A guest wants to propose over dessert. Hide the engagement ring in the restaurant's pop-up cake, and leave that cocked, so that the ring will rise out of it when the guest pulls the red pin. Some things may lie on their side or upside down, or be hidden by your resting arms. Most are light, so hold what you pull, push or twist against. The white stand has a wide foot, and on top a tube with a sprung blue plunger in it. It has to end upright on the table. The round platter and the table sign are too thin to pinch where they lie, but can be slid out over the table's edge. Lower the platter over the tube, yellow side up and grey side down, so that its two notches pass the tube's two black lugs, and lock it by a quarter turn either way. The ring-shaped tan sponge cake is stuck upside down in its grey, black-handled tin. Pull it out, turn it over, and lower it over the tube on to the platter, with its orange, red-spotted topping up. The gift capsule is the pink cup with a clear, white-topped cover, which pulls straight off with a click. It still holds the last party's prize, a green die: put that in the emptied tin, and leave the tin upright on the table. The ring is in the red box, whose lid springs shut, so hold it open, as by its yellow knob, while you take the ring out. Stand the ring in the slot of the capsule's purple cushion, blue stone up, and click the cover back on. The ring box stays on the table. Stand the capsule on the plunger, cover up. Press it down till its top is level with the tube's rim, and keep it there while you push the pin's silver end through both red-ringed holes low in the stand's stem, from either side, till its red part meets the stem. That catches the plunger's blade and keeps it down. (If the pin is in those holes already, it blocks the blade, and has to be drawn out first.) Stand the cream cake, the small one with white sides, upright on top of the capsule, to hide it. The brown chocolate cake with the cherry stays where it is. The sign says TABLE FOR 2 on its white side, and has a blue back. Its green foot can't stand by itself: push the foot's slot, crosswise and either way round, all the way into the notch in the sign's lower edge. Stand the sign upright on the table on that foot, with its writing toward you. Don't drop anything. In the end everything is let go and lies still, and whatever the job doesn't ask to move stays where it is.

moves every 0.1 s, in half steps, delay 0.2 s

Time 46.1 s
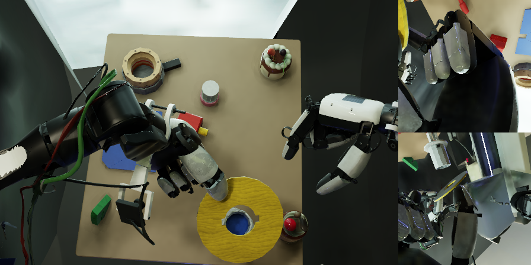C572 R549669292425516436562481424058 L516667282597513481493595531003

R500496489516488493500 L499536496488494505500
R502498493507494496500 L500538500
L500538500
L500530500
L500520500
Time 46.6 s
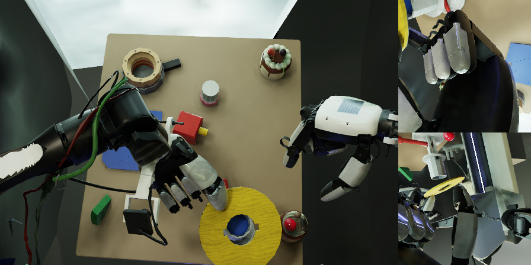C572 R549669290432528432568487427058 L515676280598515485487597518003

L500510500
L500506500
hold
hold
hold
